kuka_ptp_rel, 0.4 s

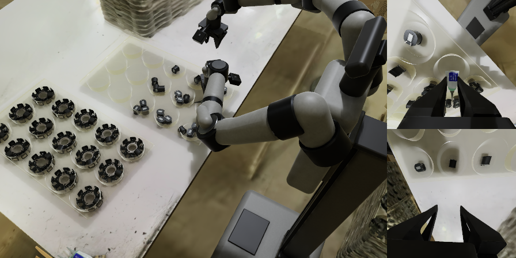R joints -65 47 -65 -71 -2 19 -70, 514 -334 158, 0 0 -100, 99 -14 0, 49. L joints -47 4 -71 -84 -40 21 -83, 410 -127 81, -1 1 -100, -64 77 2, 21. Camera 42 666 1110, 28 -50 -82, -87 -49 0

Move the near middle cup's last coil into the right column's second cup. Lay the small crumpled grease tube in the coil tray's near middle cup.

R: PTP_REL {A1 0.02, A2 0.01, A3 0.04, A4 -0.03, A5 -0.05, A6 0.02, A7 -0.02}
R: GRIP(50.1)
L: PTP_REL {A1 -0.22, A2 -0.11, A3 -0.16, A4 0.38, A5 0.35, A6 -0.11, A7 0.36}
L: GRIP(0.0)
